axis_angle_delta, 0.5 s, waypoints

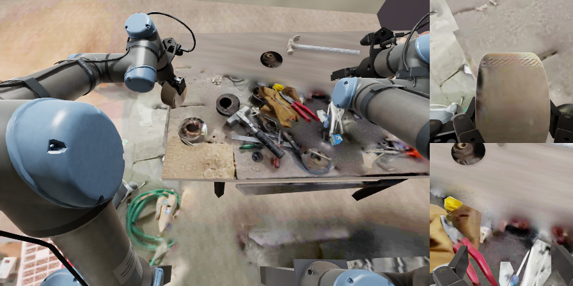R 656 -457 204, 56 11 -82, 16 -99 -2, 88. L 666 169 125, 18 -9 -98, -41 -91 1, 65. Camera 74 -7 778, 48 1 -88, 1 -100 -1

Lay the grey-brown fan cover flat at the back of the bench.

right rotation: -0.30 -0.93 -0.21 0.1; gripper: 8.7
left position: 10.4 -1.6 1.0; rotation: -0.56 -0.10 0.82 30.7; gripper: 2.5
